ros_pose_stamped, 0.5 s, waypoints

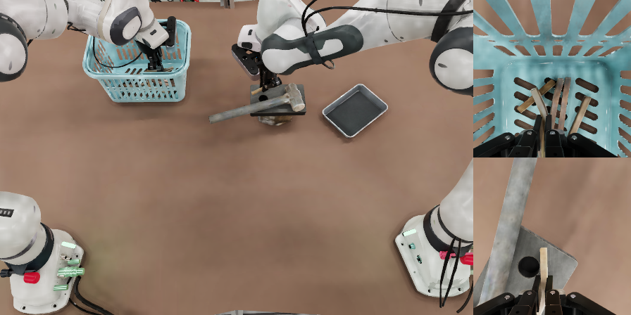R 478 -100 120, -1 3 -100, 88 48 1, 8. L 610 246 62, 0 -9 -100, -100 2 0, 8. Camera -245 9 1071, 45 -1 -89, -4 -100 -1
right_pose: {position: {x: 0.4776, y: -0.0995, z: 0.1199}, orientation: {x: -0.511, y: -0.859, z: -0.011, w: 0.013}}
right_gripper: {position: 0.0080}
left_pose: {position: {x: 0.6102, y: 0.2463, z: 0.0619}, orientation: {x: 0.699, y: -0.714, z: 0.031, w: 0.032}}
left_gripper: {position: 0.0079}

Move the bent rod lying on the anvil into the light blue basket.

right_pose: {position: {x: 0.4758, y: -0.1040, z: 0.1069}, orientation: {x: -0.505, y: -0.863, z: 0.001, w: -0.001}}
right_gripper: {position: 0.0000}
left_pose: {position: {x: 0.6119, y: 0.2447, z: 0.0464}, orientation: {x: 0.698, y: -0.716, z: 0.018, w: 0.020}}
left_gripper: {position: 0.0000}
